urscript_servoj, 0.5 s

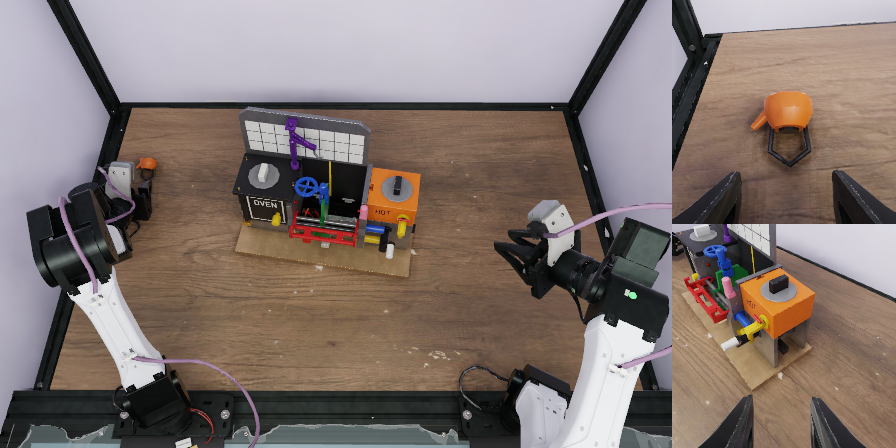R joints -29 45 51 -58 -56 -49, 216 -254 266, 69 57 -44, 65 -76 4, 27. L joints 26 127 55 48 30 12, 491 464 31, 93 -9 -36, -9 -100 0, 47. Camera -178 25 979, 51 -1 -86, 0 -100 1
servoj([-0.4989, 0.7796, 0.8917, -1.0148, -0.9776, -0.8534]) # right
rq_move(183) # right
servoj([0.4588, 2.2178, 0.9573, 0.8364, 0.5165, 0.2130]) # left
rq_move(132) # left

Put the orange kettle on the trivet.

servoj([-0.5102, 0.8161, 0.8699, -1.0169, -1.1003, -0.9076]) # right
rq_move(181) # right
servoj([0.4586, 2.2178, 0.9649, 0.8364, 0.5165, 0.2130]) # left
rq_move(133) # left
